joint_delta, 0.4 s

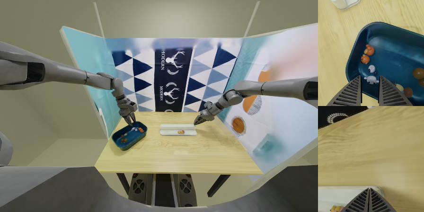R joints 12 -62 -117 -75 130 -51 -5, 336 -283 63, 28 39 -88, -4 -91 -41, 0. L joints -27 49 132 -89 -25 5 -56, 312 236 93, 9 -15 -98, -92 37 -14, 34. Base. Camera -239 25 578, 86 0 -51, 0 -100 0

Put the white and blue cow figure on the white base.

R500501499501501498497500 L518492501509512492516501 B500500500
